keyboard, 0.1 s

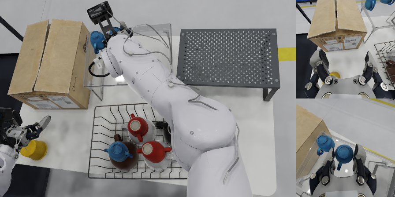R -237 679 530, -32 55 77, 92 0 39, 54. L -512 704 256, 15 42 90, 99 0 -16, 106. Camera 887, -17 91 37, 98 18 0

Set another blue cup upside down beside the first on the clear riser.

R> f6 x20
